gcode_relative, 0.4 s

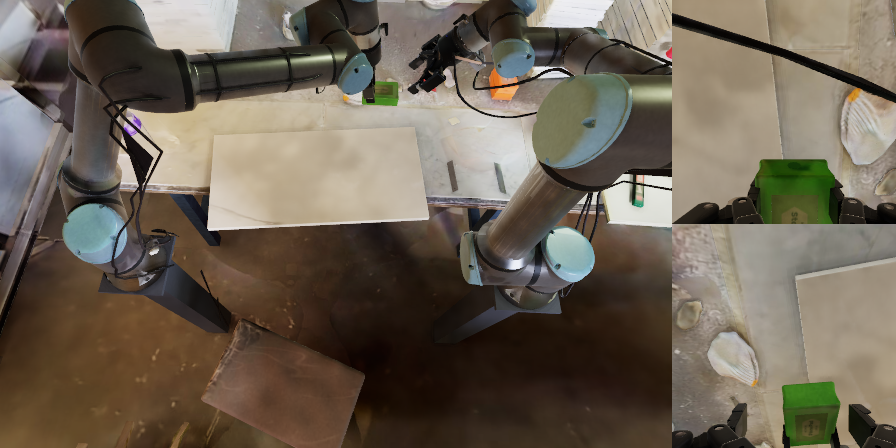R 480 -192 194, 1 61 -79, -100 7 4, 83. L 464 -89 160, 0 -17 -99, 100 -1 0, 54. Camera -311 -25 1015, 41 1 -91, 4 -100 1

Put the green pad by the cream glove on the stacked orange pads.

T1 G91 G1 X-0.1 Y-0.1 Z-0.1 A-0.1 B-0.1 C-0.1 S83.8
T2 G91 G1 X0.0 Y0.0 Z0.0 A0.0 B0.0 C0.0 S13.3
